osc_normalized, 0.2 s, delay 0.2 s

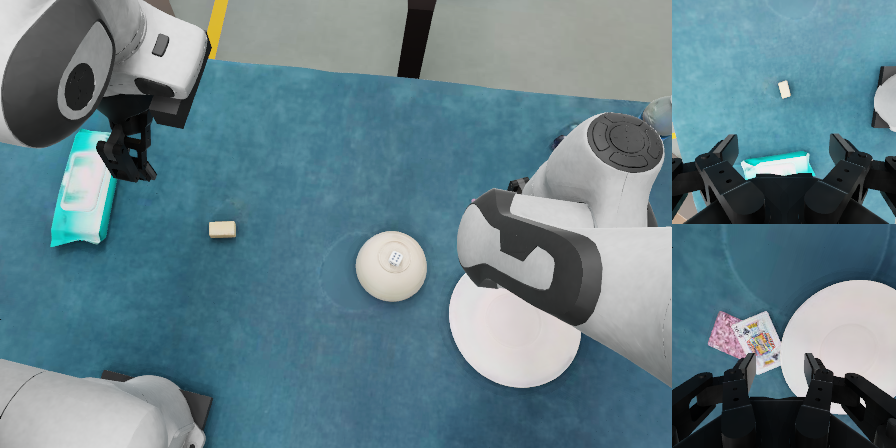R 380 -225 100, 1 -1 -100, -87 -49 -1, 46. L 326 250 309, -2 0 -100, -100 -2 2, 85. Camera 81 -21 891, 31 8 -95, 24 -97 0

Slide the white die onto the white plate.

[-0.034, 0.111, 0.016, 0.000, -0.006, -0.229, -0.09, 0.000, 0.000, 0.000, 0.000, 0.000, 0.000, -1.00]
